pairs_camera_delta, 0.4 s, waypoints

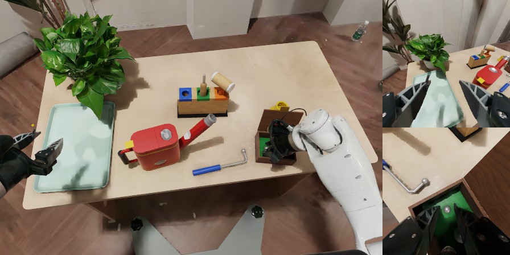R 267 74 870, -31 26 91, 58 -71 40, 29. L -348 30 611, 25 -49 84, 96 25 -14, 59. Camera 817, 0 -48 -88

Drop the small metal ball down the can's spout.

R: rotation rx=+0.0 ry=+0.0 rz=+0.0 grip=-29 | L: position x=+0 y=+0 z=+0 rotation rx=-0.1 ry=-0.1 rz=+0.0 grip=+1
